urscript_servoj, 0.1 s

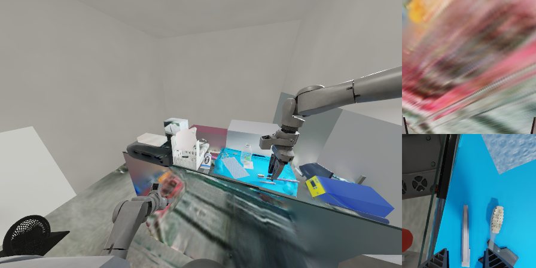R joints 73 -56 -154 -110 42 -39 59, 333 -339 66, 0 1 -100, 99 -17 0, 33. L joints 84 3 -3 -120 -2 66 -2, 391 259 -204, 65 0 -76, 0 -100 0, 119. Base. Camera -111 24 490, 91 0 -41, 0 -100 0
servoj([1.2820, -0.9836, -2.6937, -1.9245, 0.7338, -0.6824, 1.0350]) # right
rq_move(185) # right
servoj([1.4628, 0.0510, -0.0506, -2.0970, -0.0277, 1.1451, -0.0415]) # left
rq_move(2) # left
set_base([0.000, 0.000, 0.0000])

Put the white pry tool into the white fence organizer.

servoj([1.2813, -0.9828, -2.6957, -1.9254, 0.7297, -0.6854, 1.0340]) # right
rq_move(184) # right
set_base([0.000, 0.000, -0.0005])
